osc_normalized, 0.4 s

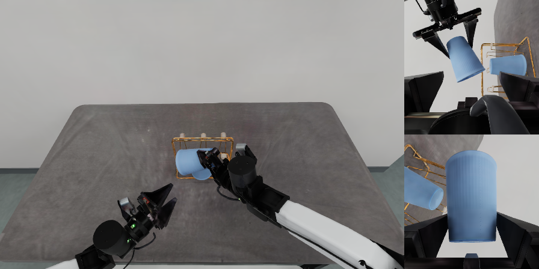R 319 -17 248, 76 58 -31, 5 42 91, 65. L 218 80 214, 77 -64 1, -1 -2 -100, 88. Camera -49 -24 788, 65 2 -76, 1 -100 -2

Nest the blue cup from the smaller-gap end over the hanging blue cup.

[0.118, 0.033, 0.015, -0.437, 0.048, 0.060, 0.46, -0.001, 0.002, -0.005, 0.002, 0.002, 0.000, -1.00]
